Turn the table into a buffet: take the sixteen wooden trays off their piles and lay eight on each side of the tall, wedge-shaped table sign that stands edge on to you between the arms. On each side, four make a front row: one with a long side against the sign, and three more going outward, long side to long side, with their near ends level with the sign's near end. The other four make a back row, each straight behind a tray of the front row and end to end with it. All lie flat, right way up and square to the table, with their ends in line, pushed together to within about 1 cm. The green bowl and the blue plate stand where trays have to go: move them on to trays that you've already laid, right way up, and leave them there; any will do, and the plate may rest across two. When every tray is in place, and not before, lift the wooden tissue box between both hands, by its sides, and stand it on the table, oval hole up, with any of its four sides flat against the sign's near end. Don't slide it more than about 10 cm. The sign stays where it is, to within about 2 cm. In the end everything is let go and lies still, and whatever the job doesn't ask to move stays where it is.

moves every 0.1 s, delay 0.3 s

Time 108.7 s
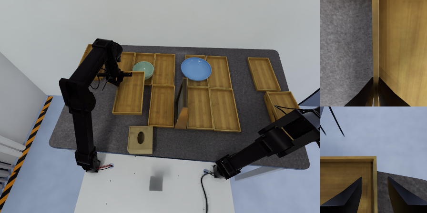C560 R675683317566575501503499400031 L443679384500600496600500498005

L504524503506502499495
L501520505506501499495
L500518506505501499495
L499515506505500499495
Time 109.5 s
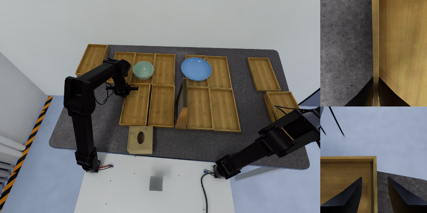C560 R675683317566575501503499400031 L447700380501600497600499494005

L499509505503501500495
L499504505503500500495
L500499506503500500495
L500497506503500500495
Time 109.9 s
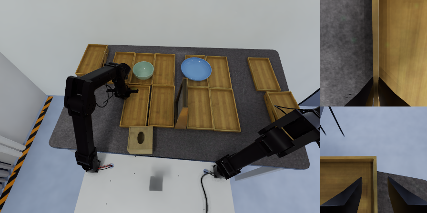C560 R675683317566575501503499400031 L447705380501600498600499494005

L500497506503500500495
L500496506503500500495
L500496505
L499497504
L499497504
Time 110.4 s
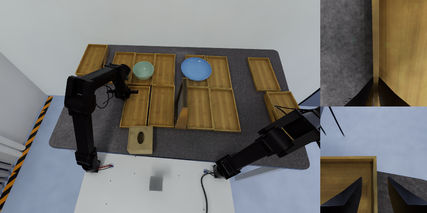C560 R675683317566575501503499400031 L446706380501600498600499494005

L500497503
L500498501
hold
hold
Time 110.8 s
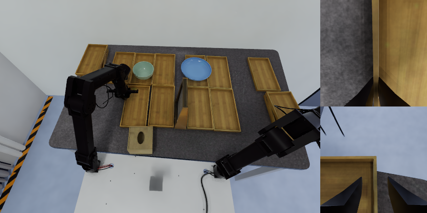C560 R675683317566575501503499400031 L446706381501600500600499494005

hold
hold
L503500503
L506500507
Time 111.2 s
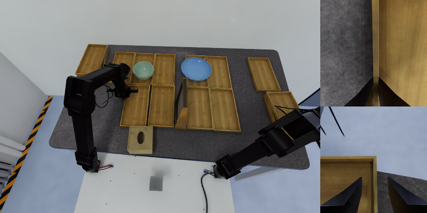C560 R675683317566575501503499400031 L446705381501600501600499494005

L507501507500501500495
L505503503
L502505501
L501505500
L501504500499500500521
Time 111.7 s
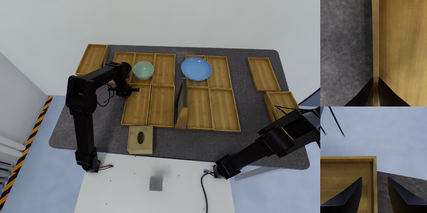C560 R675683317566575501503499400031 L448705383501600501600499493005

L501503500499500500521
L500503500499500500516
L500504499
L500504499
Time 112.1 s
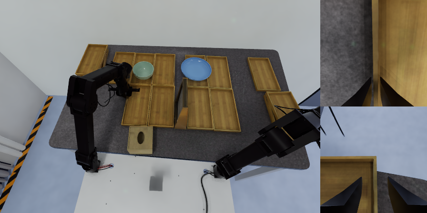C560 R675683317566575501503499400031 L449706384502600501600498493016

L500503499
hold
L500495500
L500490500
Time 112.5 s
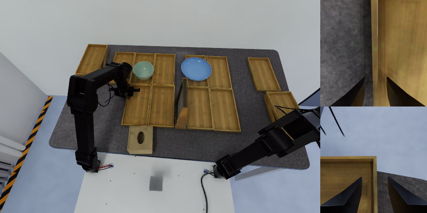C560 R675683317566575501503499400031 L449706383502600501600498493025

L500483500500500500506
L499479499500500500506
L496471501502500500500
L492467503
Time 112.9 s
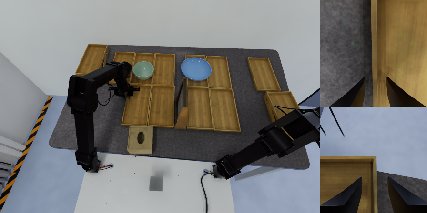C560 R675683317566575501503499400031 L449705383501600500600499493026

L477471511505500500500
L464478517508500500500
L449484527512500500500
L441486535515500501500
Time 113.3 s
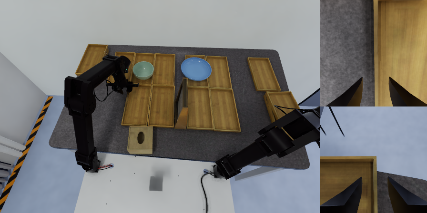C560 R675683317566575501503499400031 L447695385502600502600498493031

L438487538517501501500
L439487538518502501500
L438485539518502501500
L439485540518502500500
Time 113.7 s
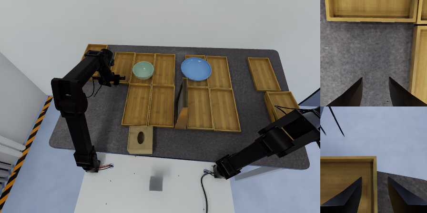C560 R675683317566575501503499400031 L428689395503599515600498495031

L440487540517503500500
L440489538517503500500
L440488539517503500500
L440487539518502500500
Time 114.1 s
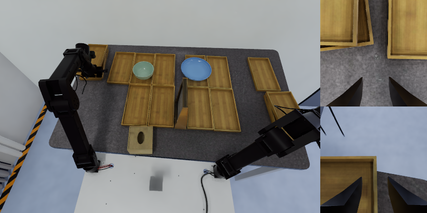C560 R675683317566575501503499400031 L404685410502593536600499495031

L443489537517502500500
L447491535516502500500
L462499529512502500500
L475507523508502500500
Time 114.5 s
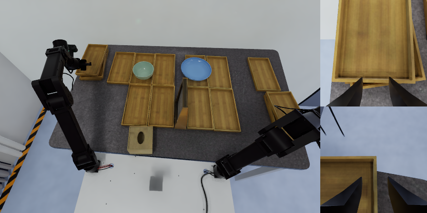C560 R675683317566575501503499400031 L381681425503584554600500494031

L491506514505503500500
L497501507503502500500
L499496504
L499497503
